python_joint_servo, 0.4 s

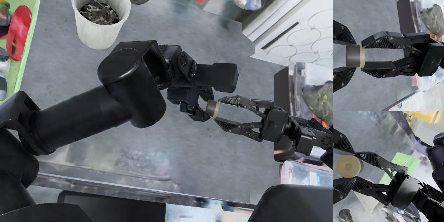R joints -36 -74 65 -110 -18 -31 26, 346 -90 155, 16 93 -34, 83 5 55, 43. L joints -32 30 -44 -128 -6 56 -70, 352 -60 139, -3 -71 -71, -99 14 -9, 42. Camera 109 226 780, 30 -26 -92, 11 -95 30
right.servo_j([-0.622, -1.299, 1.142, -1.918, -0.308, -0.542, 0.459])
right.gripper.move(0.043)
left.servo_j([-0.563, 0.521, -0.764, -2.242, -0.108, 0.969, -1.218])
left.gripper.move(0.042)

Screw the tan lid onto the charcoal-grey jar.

right.servo_j([-0.593, -1.359, 1.125, -2.078, -0.952, -0.109, 0.584])
right.gripper.move(0.000)
left.servo_j([-0.564, 0.518, -0.766, -2.242, -0.105, 0.965, -1.219])
left.gripper.move(0.000)
